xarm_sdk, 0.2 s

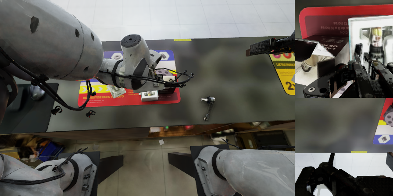R 348 -385 378, 46 -1 -89, -1 100 -2, 88. L 402 -58 64, 0 -26 -96, -1 96 -26, 13. Camera 77 5 711, 36 -4 -93, -5 -100 2
right.set_servo_cartesian([347.6, -384.9, 378.5, -178.9, 27.2, -179.1])
right.set_gripper_position(850)
left.set_servo_cartesian([402.2, -58.0, 64.0, -164.7, 0.1, -179.4])
left.set_gripper_position(128)

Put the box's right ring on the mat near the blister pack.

left.set_servo_cartesian([401.2, -55.9, 61.8, -164.6, 0.0, -179.5])
left.set_gripper_position(125)
